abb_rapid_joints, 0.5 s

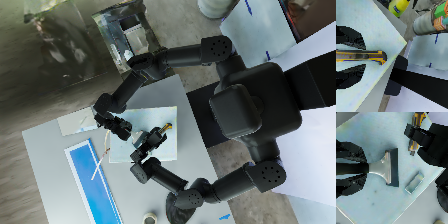R joints -65 -22 68 -52 8 -8 82, 523 -99 234, -18 29 -94, 85 53 0, 28. L joints -66 16 -89 -60 12 -27 -86, 335 -21 223, -57 -23 -79, -38 93 0, 38. Camera 298 -33 1345, -3 -8 -100, -94 35 0
T_ROB_R: MoveAbsJ [-64.8,-21.6,67.6,-51.9,8.1,-7.9,82.4], vmax, fine, tool0;
T_ROB_R: g_MoveTo 27.7;
T_ROB_L: MoveAbsJ [-66.3,16.3,-89.2,-60.0,12.2,-27.4,-85.8], vmax, fine, tool0;
T_ROB_L: g_MoveTo 38.2;

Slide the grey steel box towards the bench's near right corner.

T_ROB_R: MoveAbsJ [-64.9,-21.6,67.7,-52.2,8.3,-7.9,82.1], vmax, fine, tool0;
T_ROB_R: g_MoveTo 58.9;
T_ROB_L: MoveAbsJ [-67.4,16.1,-91.4,-59.9,13.3,-27.6,-84.8], vmax, fine, tool0;
T_ROB_L: g_MoveTo 58.3;
